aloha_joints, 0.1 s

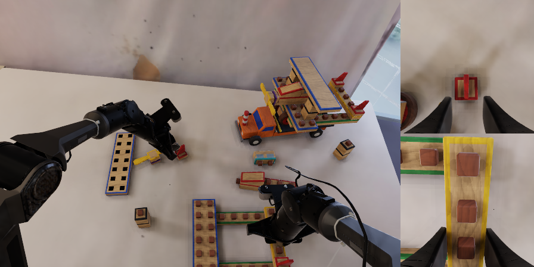R joints 27 93 -43 1 44 14, 225 -196 51, 0 0 -100, 16 -99 1, 31. L joints -15 117 -81 -32 38 59, 447 107 87, 31 -39 -87, -78 -62 0, 28. Camera 2 -36 733, 60 8 -79, 13 -99 0
[-0.258, 2.034, -1.421, -0.564, 0.662, 1.023, 0.28, 0.471, 1.626, -0.744, 0.025, 0.773, 0.240, 0.31]

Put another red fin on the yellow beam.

[-0.274, 2.075, -1.435, -0.576, 0.632, 1.027, 0.28, 0.460, 1.634, -0.741, 0.039, 0.766, 0.226, 0.00]
